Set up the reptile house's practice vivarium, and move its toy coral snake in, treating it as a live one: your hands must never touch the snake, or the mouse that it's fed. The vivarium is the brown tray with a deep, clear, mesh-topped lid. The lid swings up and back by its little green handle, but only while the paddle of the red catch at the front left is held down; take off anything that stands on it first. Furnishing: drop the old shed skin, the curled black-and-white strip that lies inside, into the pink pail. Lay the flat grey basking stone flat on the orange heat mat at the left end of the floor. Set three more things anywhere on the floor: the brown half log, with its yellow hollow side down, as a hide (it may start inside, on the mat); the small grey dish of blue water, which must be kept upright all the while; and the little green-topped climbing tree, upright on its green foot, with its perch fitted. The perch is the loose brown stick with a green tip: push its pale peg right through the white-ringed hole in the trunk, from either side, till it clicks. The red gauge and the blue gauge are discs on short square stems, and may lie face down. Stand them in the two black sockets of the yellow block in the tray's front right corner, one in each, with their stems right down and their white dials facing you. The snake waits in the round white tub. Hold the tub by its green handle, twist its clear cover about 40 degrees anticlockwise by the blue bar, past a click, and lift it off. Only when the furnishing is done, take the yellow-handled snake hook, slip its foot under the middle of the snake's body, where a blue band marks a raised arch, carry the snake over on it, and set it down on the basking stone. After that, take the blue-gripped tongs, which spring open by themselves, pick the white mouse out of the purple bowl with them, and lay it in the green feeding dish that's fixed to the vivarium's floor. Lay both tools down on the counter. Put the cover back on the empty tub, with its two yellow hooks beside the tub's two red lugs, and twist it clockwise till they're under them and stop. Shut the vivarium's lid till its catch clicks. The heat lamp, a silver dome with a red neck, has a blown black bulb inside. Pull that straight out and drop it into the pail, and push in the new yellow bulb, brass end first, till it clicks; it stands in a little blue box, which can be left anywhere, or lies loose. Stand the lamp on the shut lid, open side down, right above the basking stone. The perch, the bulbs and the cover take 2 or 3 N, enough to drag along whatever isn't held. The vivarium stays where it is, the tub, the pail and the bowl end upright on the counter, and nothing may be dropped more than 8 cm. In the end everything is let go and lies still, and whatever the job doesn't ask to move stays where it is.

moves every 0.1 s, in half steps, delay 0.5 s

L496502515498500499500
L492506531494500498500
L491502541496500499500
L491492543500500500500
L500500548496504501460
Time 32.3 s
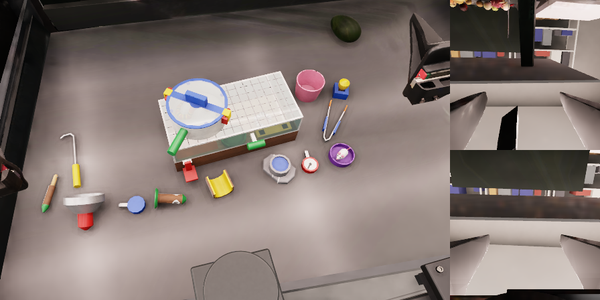C561 R558557321479506598402503479084 L432564290471513595405503470084

L509508552491508502460
L522518547489512503467
L530526541488514505486
L530526533488514505495
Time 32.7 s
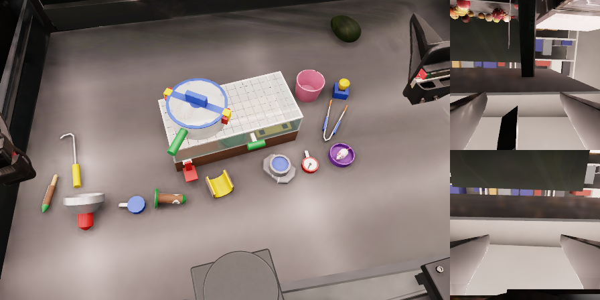C561 R558557321479506598402503479084 L431568294472520594405503470084

L532528535488516505500
L534534536486516505500
L534532536487516503500
L534534536487516503500
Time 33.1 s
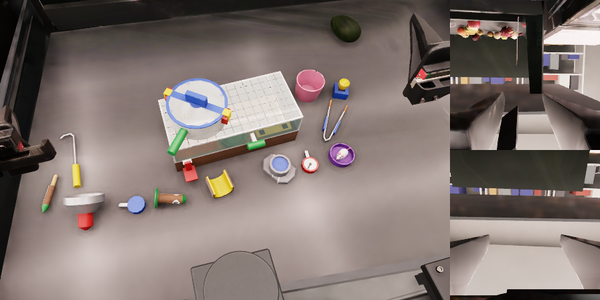C561 R558557321479506598402503479084 L435577302478532592403501477041

L537538539486516505500
L536538537487516503500
L536538537487516503500
L538544537485518502500
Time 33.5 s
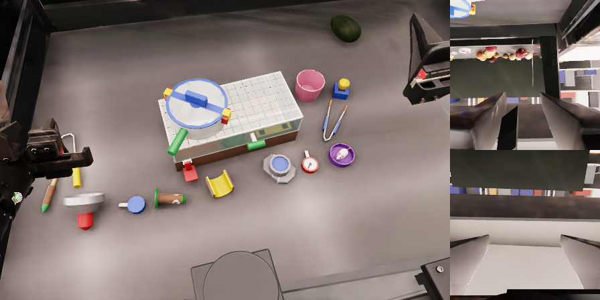C561 R558557321479506598402503479084 L442587306487545589401497487039

L538542535485516502500
L538544535483516502500
L540550536481518503500
L537550531481518503500
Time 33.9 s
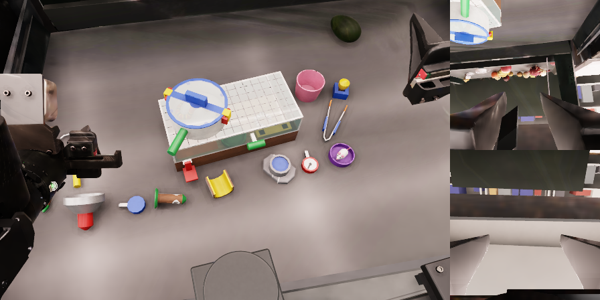C561 R558557321479506598402503479084 L448597310495555583400494498039

L538552529481518501500
L541556532479518501500
L540554529481516501500
L538554527479516503500
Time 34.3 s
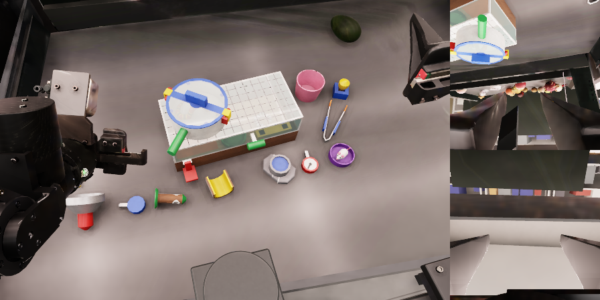C561 R558557321479506598402503479084 L455606315502565576401493509039

L538556527479518503500
L537552524481516501500
L525534515487512501500
L519526513489510501500
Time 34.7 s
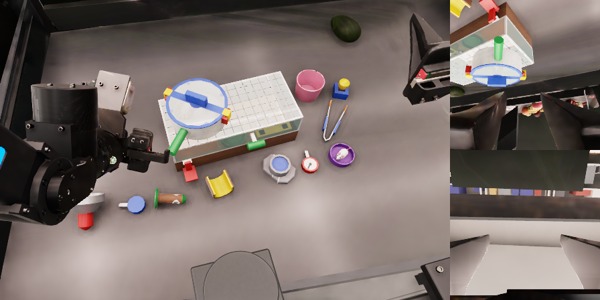C561 R558557321479506598402503479084 L462617320509575566402494520039

L518526517489508501500
L521528516490508499500
L517524513492508500500
L515520512494506500500
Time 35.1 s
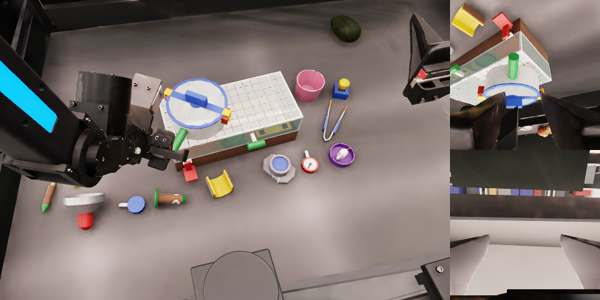C561 R558557321479506598402503479084 L468626323514582556404496529039

L513516512494506500500
L512514509494506498500
L510514509494506498500
L512516509496504499500
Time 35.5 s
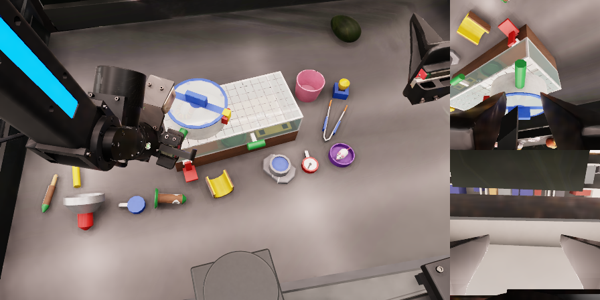C561 R558557321479506598402503479084 L471630325515586549406497534039

L510512511496504499500
L506508508
L504504507
L502504507
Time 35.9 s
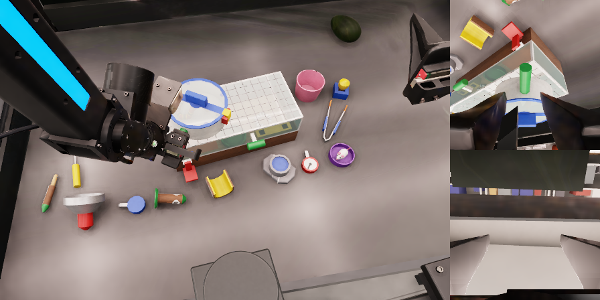C561 R558557321479506598402503479084 L473633326516588545407498537039

L502502507
L502502507
L501502504
hold
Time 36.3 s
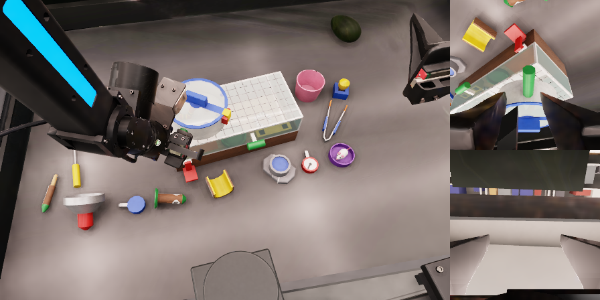C561 R558557321479506598402503479084 L475635326518589543408499539039

hold
hold
hold
L499528510
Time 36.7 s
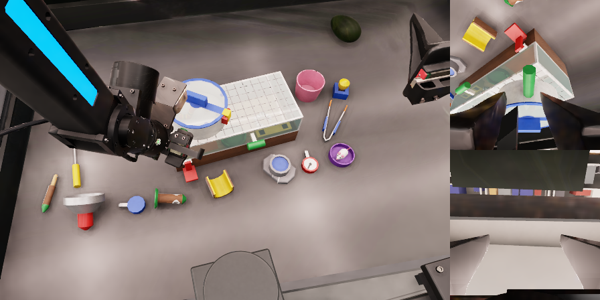C561 R558557321479506598402503479084 L475635327518589543408500539039

L498554522502500501500
L498544516
L500526515
L504522518
L503524511
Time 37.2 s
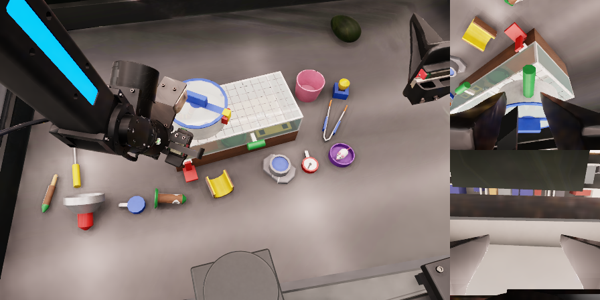C561 R558557321479506598402503479084 L475635327518589542408500539039

L502520507
L502508507502498499462
L503502505502498499462
L501498502502500499476
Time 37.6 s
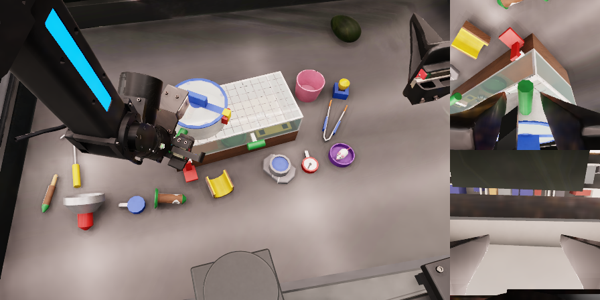C561 R558557321479506598402503479084 L475644330518589543408500539039

L501498502502500501484
L501498502502500501484
L502498501502500501484
L501486502
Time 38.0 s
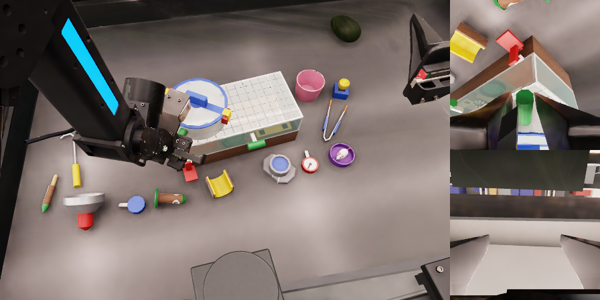C561 R558557321479506598402503479084 L475648331518589543408500539021

L501474502
L501454502
L502436509
L502450515507500498490
L503474513
L502490507
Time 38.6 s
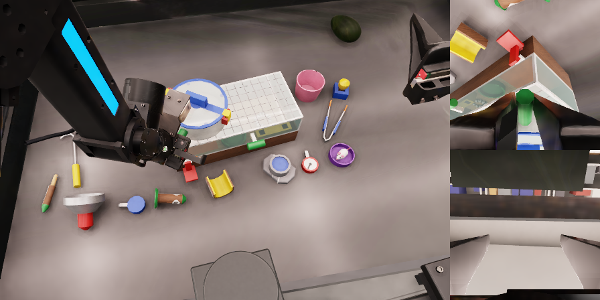C561 R558557321479506598402503479084 L475648331518589543408500539017

L502490509
L503488511
L503488511
L503490511
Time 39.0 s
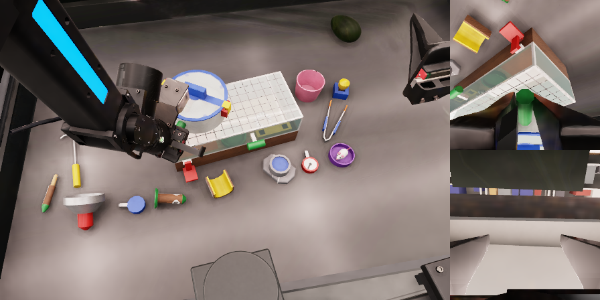C561 R558557321479506598402503479084 L475640330518589542408499539017

L504492509
L502494507
L501496504
hold
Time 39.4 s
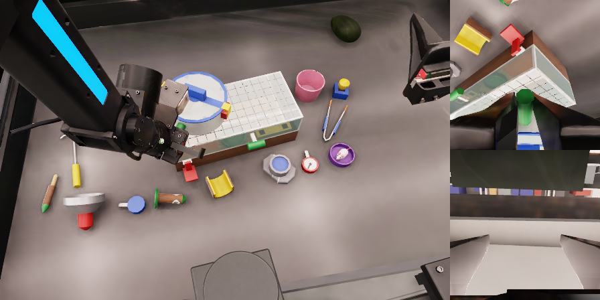C561 R558557321479506598402503479084 L475640330518589542408500539017

hold
hold
R497502512 L485474502500496500490
R494504521496500499500 L468450502
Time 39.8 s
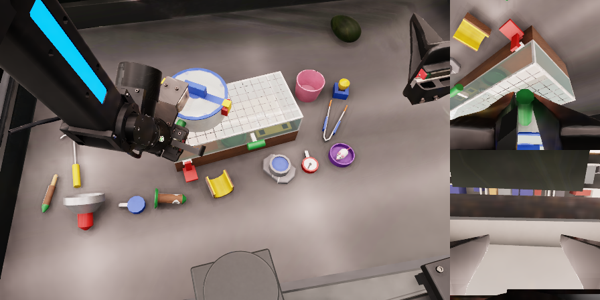C561 R558557321479506598402503479084 L475639331518588543408499539017

R493502527 L455436498500494500490
R495494517 L467462491
R495494519502500501500 L460478485493496502490
R493500527498500499500 L446482486493494502490
R492500531496500499500 L428474489496490501490
R494488521 L452482493498494501490
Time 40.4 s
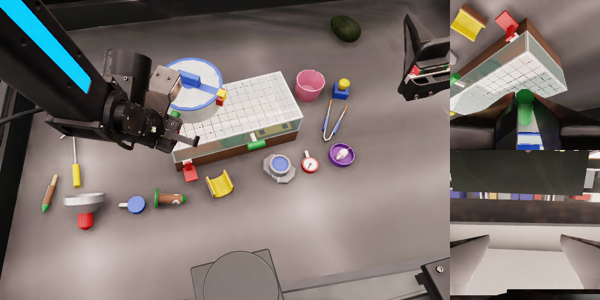C561 R557559323479509597402503479084 L472632332518587545407500537017

R487498519499500502478 L455500492498496501490
R477518523491498502478 L445514489496494501490
R474526526488498505487 L424518490496488501490
R485510519495500505500 L446518492496492501490
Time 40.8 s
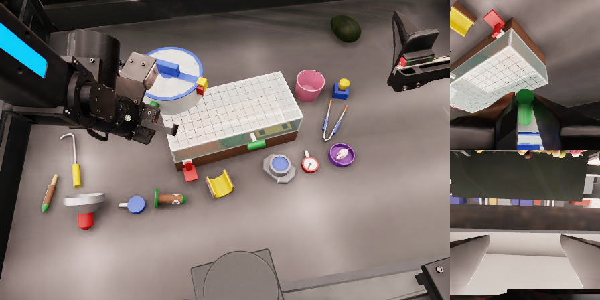C561 R556561327479513597402503479084 L462625332515588545405500533017

R481516516495500505500 L466536495498498499490
R475532516489498503500 L471556499498500499490
R469546515484496504500 L463568498
R478522511493498504500 L471542500
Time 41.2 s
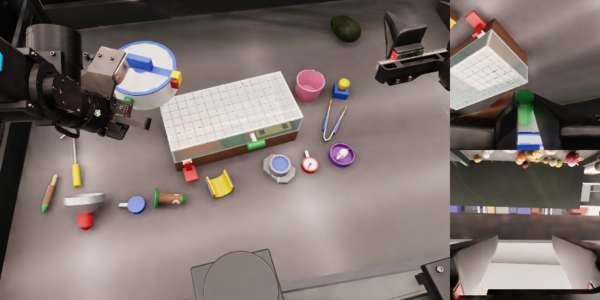C561 R554564330478518596403503478064 L454624332513588546404499529017

R478524511493500504500 L484544504502500501490
R474534514491500504500 L490558506
R469548515487500503500 L486578498501498498490
R480526513493500502500 L487556494
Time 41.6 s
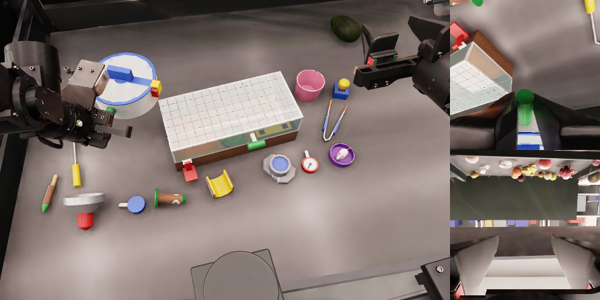C561 R549573333476528593403499476063 L443632331510589545403500523017

R478530513493500502500 L487552501
R472546513489500501500 L488560507
R466560512485498500500 L484578500500498500490
R477536510491500502500 L492558492
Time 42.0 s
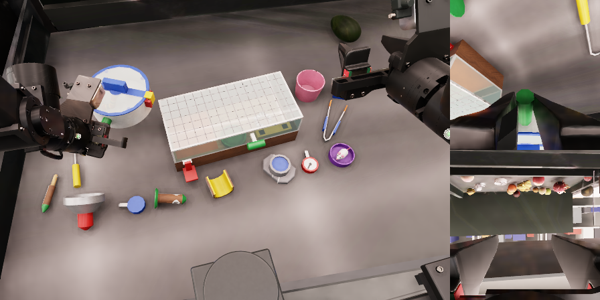C561 R545581334475536590403497474063 L439642331509589546402499522017

R477540508491500502500 L493548494
R473554507488500499500 L491550502
R467568506484500498500 L490564497
R478546504490502499500 L496548491
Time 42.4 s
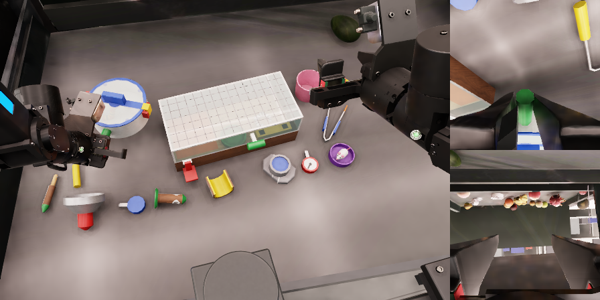C561 R540590336474544586404495473063 L436653332508588546402499520017

R481546503490502497500 L503534490
R477558502488500497500 L505526497
R473572501486500496500 L505530495
R482550499490500497500 L506526491
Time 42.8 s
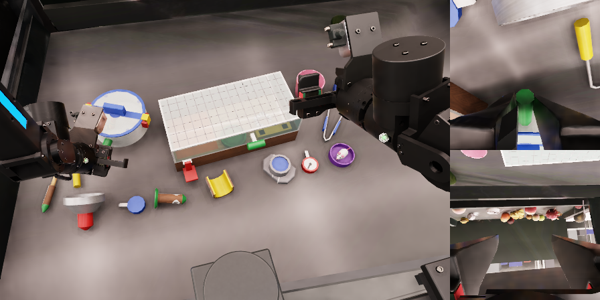C561 R535600337473551582404494472063 L433663332507588547402498519017

R484550498490502497500 L506520491
R480562497489502495500 L506514493
R477578492486500492500 L506516493
R487554494489500495500 L506514491
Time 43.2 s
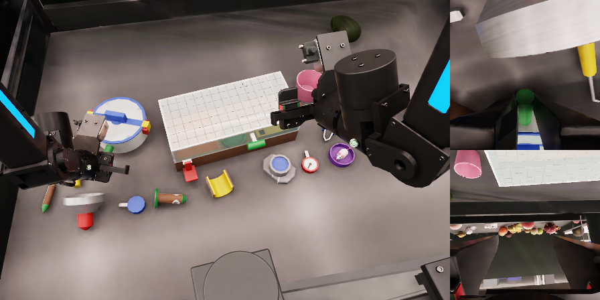C561 R530611337474558577404494472063 L432669332507588547402498519017

R490556491489502493500 L506510491
R486568490489502493500 L506508491
R483582485486500490500 L506508491
R492556490489500493500 L506506491
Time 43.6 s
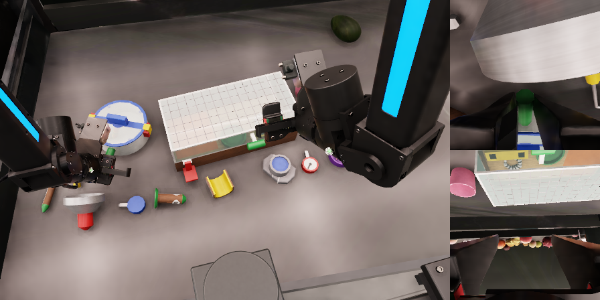C561 R526621337475564573404494472063 L432671332507588547402498519017

R493556488490502491500 L506506491497500497520
R492568485490502491500 L506506493499500498520
R491584479487500488500 L503506490496500499517
R498558483490502491500 L500510485494498500500
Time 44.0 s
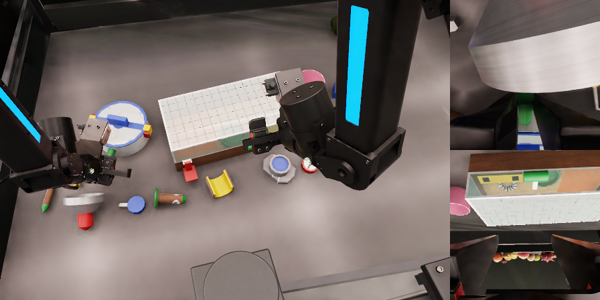C561 R522633336476569568404496471063 L432672332507588546402498519017

R505528489495502495500 L500486477494498500500
R507510496 L497460472
R507508498 L511448466498500499464
R507506498 L525450461500502500464
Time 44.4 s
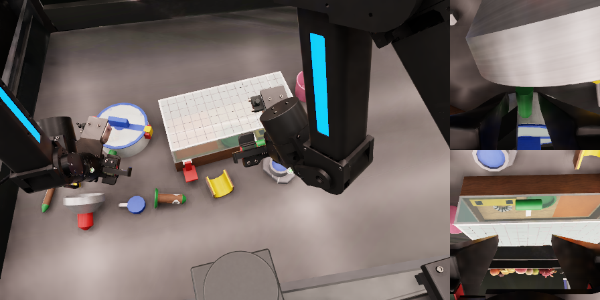C561 R519644335479574564404498471063 L433671333508587548402499519034

R507506496 L531464461500502500478
R507506496 L540470465
R505506497 L547470465504500501500
R503504497 L549474465
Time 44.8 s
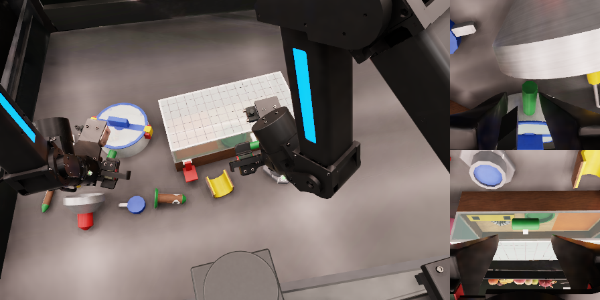C561 R518649333480576562404499471063 L434667329509588546402500519029

L556480478504502501500
L561484487506502502500
L563488490506502500500
L565492499504502499500
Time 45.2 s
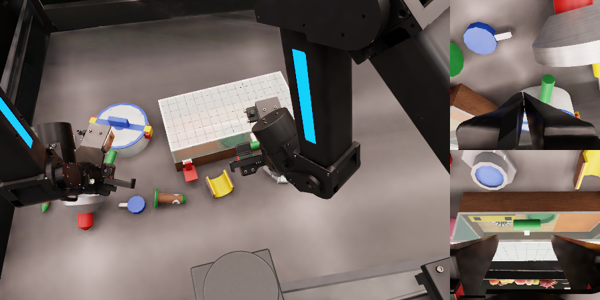C561 R519649333481576562404500471063 L439661322510589545402500521000

L565498503504502499500
L564500503
L560510514504500501500
L557516526504500501500
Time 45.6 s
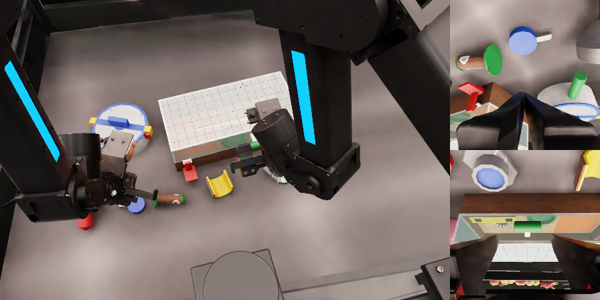C561 R519649333482577562404500471063 L451658316512588546403500524000

L551518526504502501500
L527512514
L515514512
L512516518
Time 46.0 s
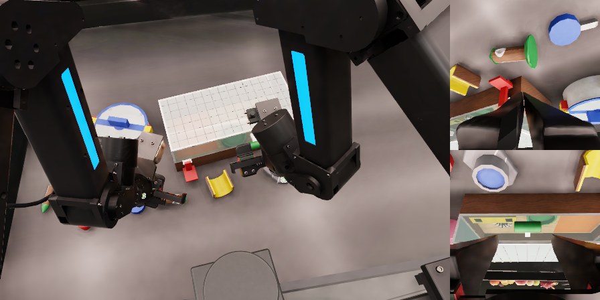C561 R519650333482577562404500472063 L466657316515586548404501529000

L516518519499498502500
L511516513
L506512510499500502500
L504510509
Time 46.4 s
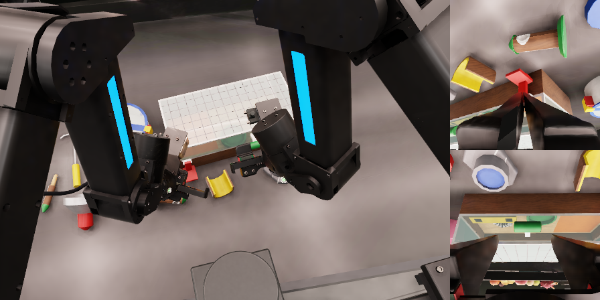C561 R519650333482577562404500472063 L475660321517585550405501531000

L504510507
L506510508
L506510508
L502508507
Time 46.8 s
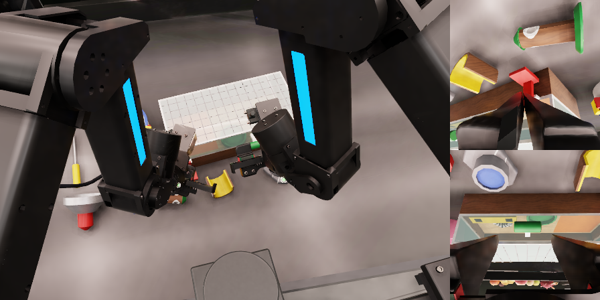C561 R519650333482577562404500472063 L479663324517585550405501531000

L498506501
L496504499
L495502497
L494502498
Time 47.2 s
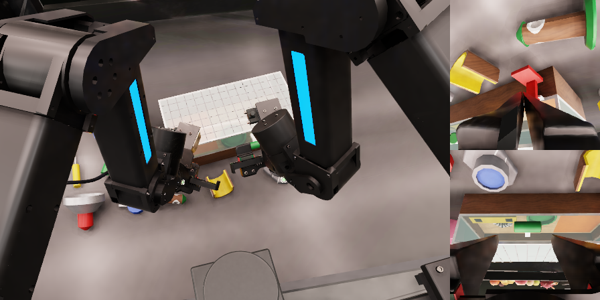C561 R519650333482577562404500472063 L481664326518585550405501532000

L494502498
L494502498
L496502499
hold
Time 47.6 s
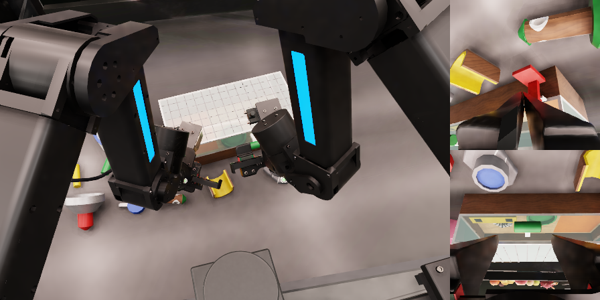C561 R519650333482577562404500472063 L481665327517585550405501532000

hold
hold
hold
R495512511 L501514496
R487526524 L502528494
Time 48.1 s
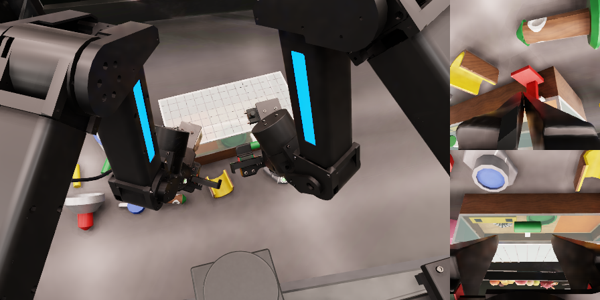C561 R519650333482577562404500472063 L481665327516585550405500531000

R485532527500498500500 L502530494
R486532523 L502522499
R493522512 L503508505
R495516509 L503508503
R498514508 L502512501
R498510506498498501460 L501518496
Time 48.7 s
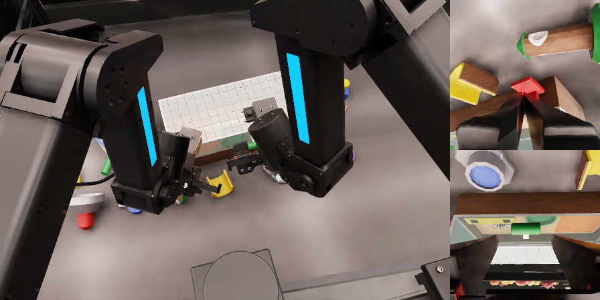C561 R517652336481576562404499472063 L480669325516586549405500531000

R499506502498498501460 L501518496
R498504499498498499460 L501512498
R496502499498496499463 L499510498
R496496501498496499463 L499510496
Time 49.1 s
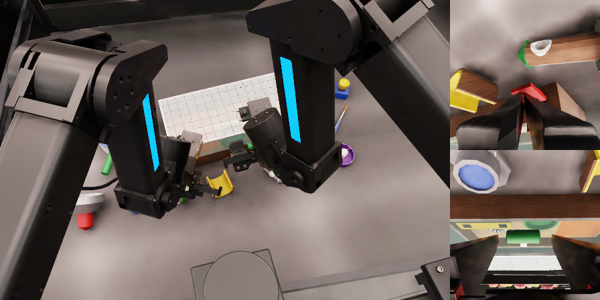C561 R516656339481576562404500472063 L481671326516585550405500531000

R496490501498496499463 L499510496
R497488503 L497510495
R495484503 L497510495
R495482505 L499510496
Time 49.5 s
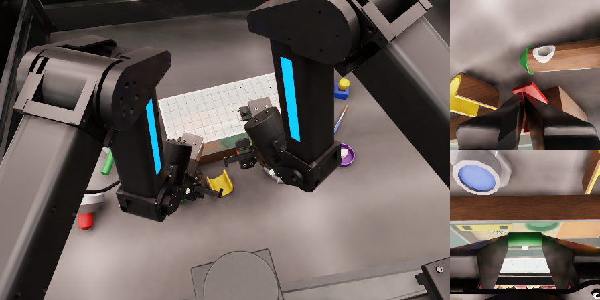C561 R516657339481576562404499472038 L481673326517584551405500531000

R495484505 L497510495
R495490503 L497510495
R496492501 L497510495
R496494501 L499510496
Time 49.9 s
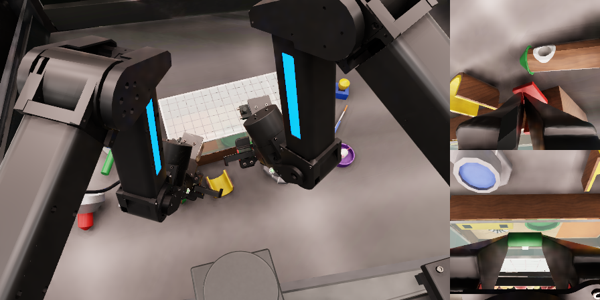C561 R516656340482577561404499472038 L481673326517584551405500531000

R496494501 L497510495
R496496501 L497510495
R496496501 L499510496
R498496501 L497510495
